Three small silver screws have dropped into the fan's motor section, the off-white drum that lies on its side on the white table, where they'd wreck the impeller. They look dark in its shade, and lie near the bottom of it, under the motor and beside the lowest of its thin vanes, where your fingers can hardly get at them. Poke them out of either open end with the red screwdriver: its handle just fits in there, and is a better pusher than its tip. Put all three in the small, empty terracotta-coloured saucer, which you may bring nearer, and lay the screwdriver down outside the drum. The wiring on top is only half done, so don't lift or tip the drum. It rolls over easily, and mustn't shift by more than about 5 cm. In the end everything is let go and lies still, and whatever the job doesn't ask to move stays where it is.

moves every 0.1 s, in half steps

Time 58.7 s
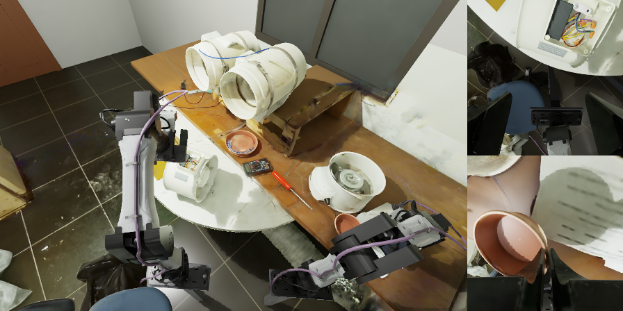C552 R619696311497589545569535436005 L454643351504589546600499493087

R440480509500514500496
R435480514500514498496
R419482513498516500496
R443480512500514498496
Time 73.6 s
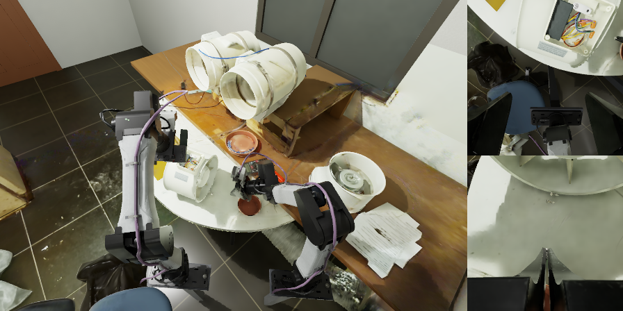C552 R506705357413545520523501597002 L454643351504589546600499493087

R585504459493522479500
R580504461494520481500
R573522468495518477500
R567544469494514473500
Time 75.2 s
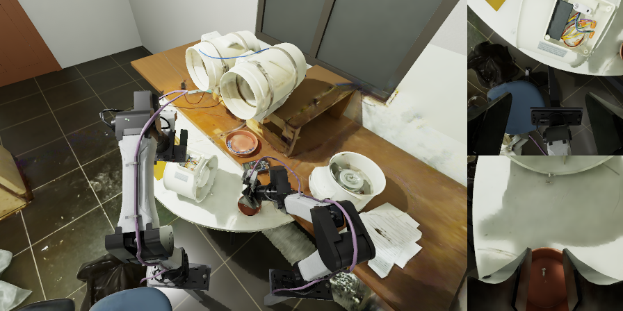C552 R513701352415545528533502594037 L454643351504589546600499493087

R417486561513498514500
R414502565512500510500
R438500556511504506500
R438502554511504506500
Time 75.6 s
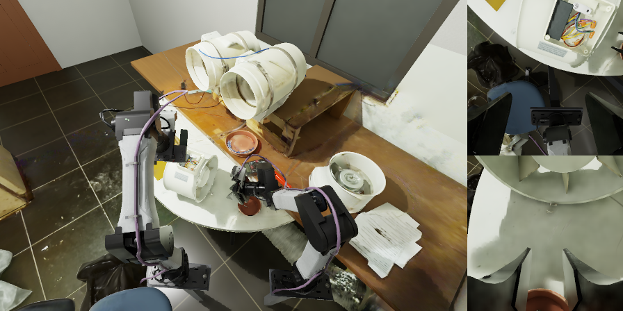C552 R501702357412539526529502596037 L454643351504589546600499493087

R434506553509502506500
R421516554507498505500
R441516541
R453518537504502501500
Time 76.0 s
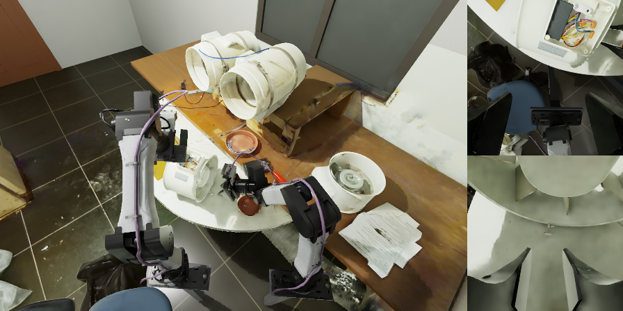C552 R491704361410536523525502597037 L454643351504589546600499493087

R460520533502502500500
R460528533
R463528526499502496500
R468526523
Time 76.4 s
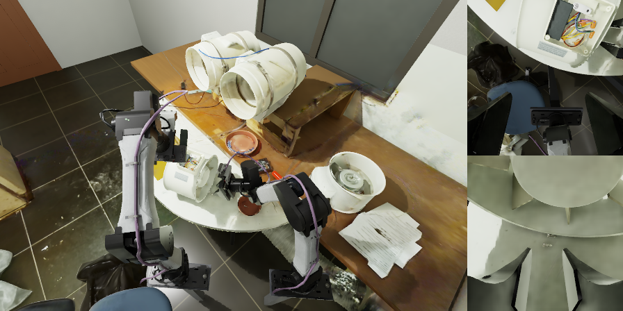C552 R487707363409536520523503597037 L454643351504589546600499493087

R474520524
R480522521501504494500
R484524520501504494500
R483526518499504494500
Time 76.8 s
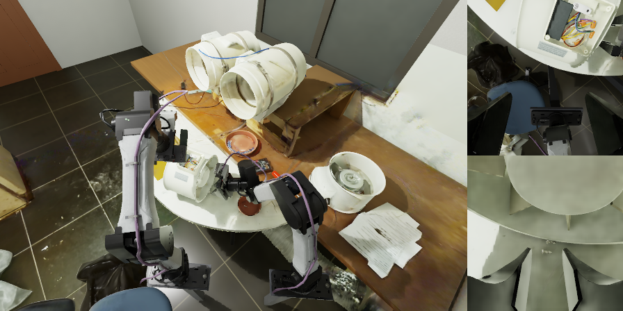C552 R484708364409536519522504597037 L454643351504589546600499493087

R486532513498506492500
R486536511496506491500
R488528513498506492500
R491522514499506494500
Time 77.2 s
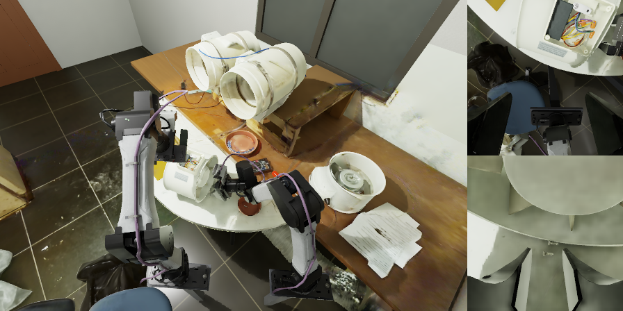C552 R483711364409538519522504597037 L454643351504589546600499493087

R495520515499506494500
R495518515499506494500
R495518515499506494500
R495520515499506494500
R496518509499504494500
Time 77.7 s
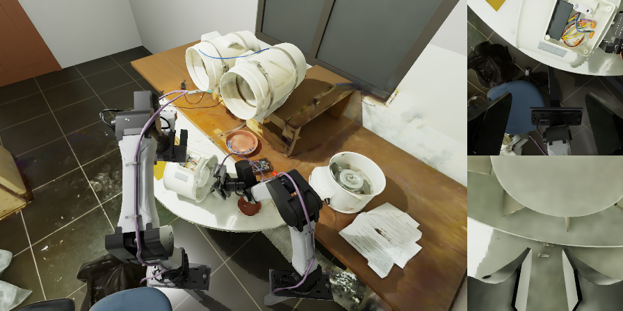C552 R483712365410539520524504597037 L454643351504589546600499493087

R498514502
R500508500
hold
hold
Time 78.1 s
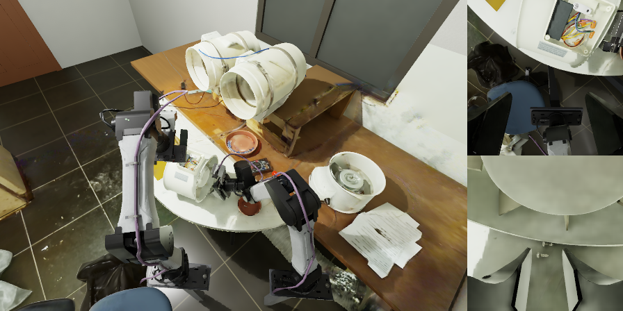C552 R483713366411540521525504597037 L454643351504589546600499493087

hold
hold
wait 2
R497506497500498500494
R497512495498498498494
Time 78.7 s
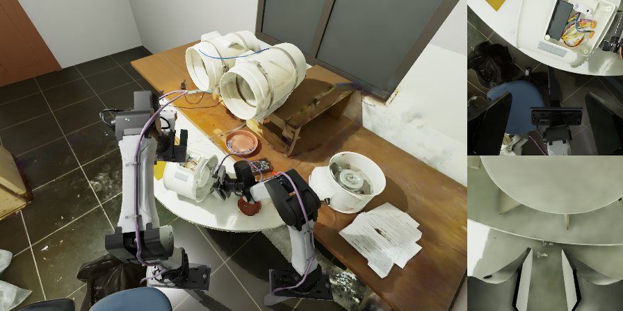C552 R483714365411541521525505597034 L454643351504589546600499493087

R496518493498498498495
R499518494498498498500
R501516494498498498500
R501518496496500499500
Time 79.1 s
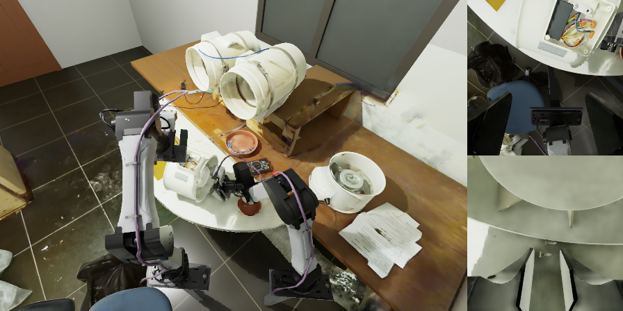C552 R482716365411542520525506597031 L454643351504589546600499493087

R503518493496500499494
R503516493498500498494
R504516491
R504516491
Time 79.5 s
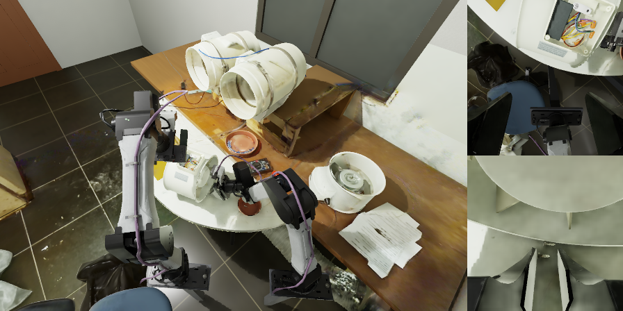C552 R482716365411541520524506597025 L454643351504589546600499493087

R504516491
R504516491
R504516491495498497495
R506516491495500497495
R506516489495500497500
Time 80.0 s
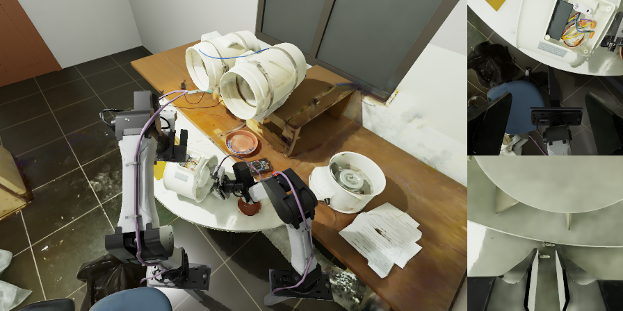C552 R482716366411541520524505597021 L454643351504589546600499493087

R506516489493500497500
R506516489493500497500
R506516489493500497500
R506516489495500497494
R506514489495500497494
R506514489493500495490
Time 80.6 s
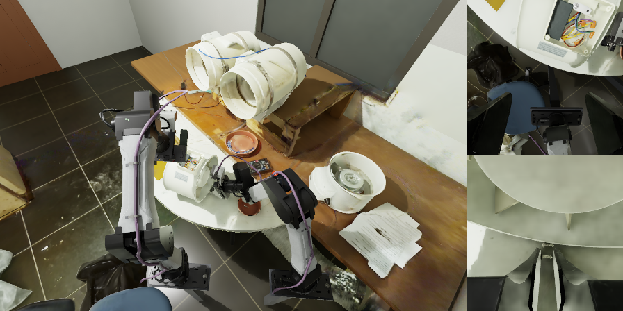C552 R482716366411540521524504597015 L454643351504589546600499493087

R506514489493500495491
R506512491495500497492
R506512491495500497495
R506512491495500497495
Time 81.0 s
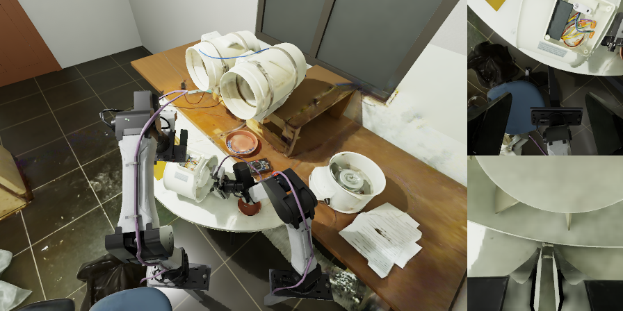C552 R482716366411540521524504597014 L454643351504589546600499493087

R503490495498500498504
R500470500502500502500
R511466496
R521462493502502502500
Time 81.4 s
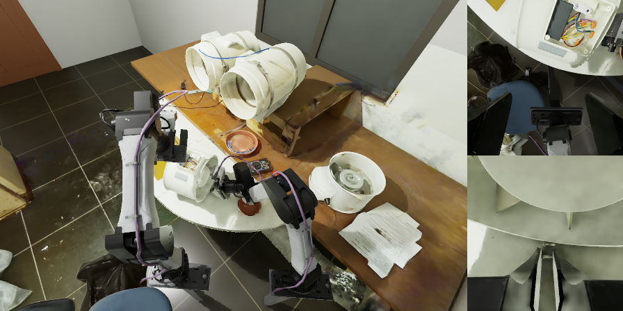C552 R482716365411541520524505597014 L454643351504589546600499493087

R525460493502504502500
R524456499505504503500
R522454508507506505500
R523452513509506504500
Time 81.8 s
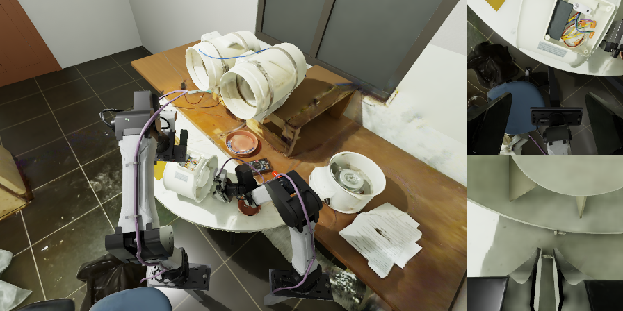C552 R485716361412542519525507597014 L454643351504589546600499493087

R522450516509506504500
R523448520511508506500
R519446521511506506500
R513448524511506506500
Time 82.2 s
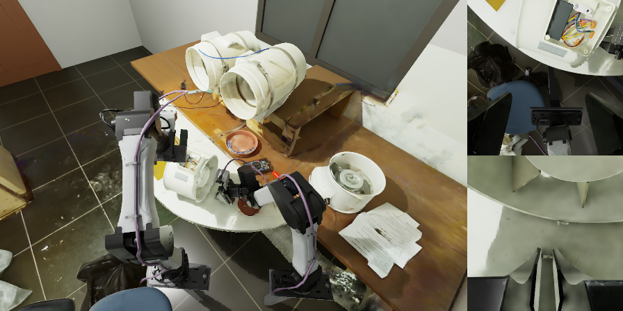C552 R487716359412543520526508596014 L454643351504589546600499493087

R508448527513506505500
R506448527514504507500
R506448527514504507500
R506448527514504507500
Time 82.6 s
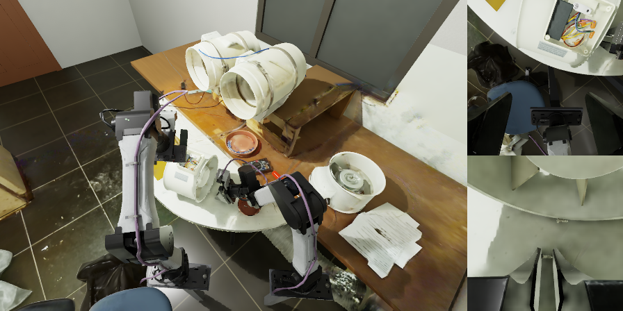C552 R489716359413544520527509596014 L454643351504589546600499493087

R504448528514504507500
R495450526516502507500
R490458521516500507500
R491472516511500506500
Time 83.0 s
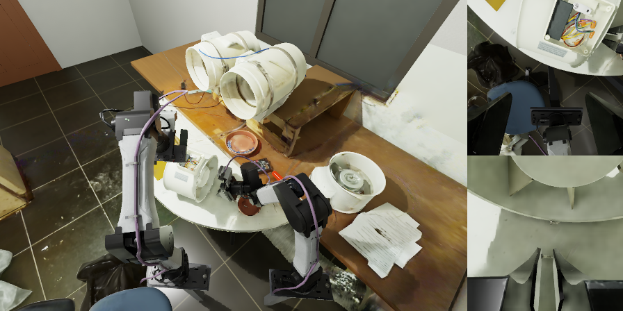C552 R490711361412542523528507596014 L454643351504589546600499493087

R493482514509500504500
R492486512509500504500
R492486512507500503500
R494488509507500503500
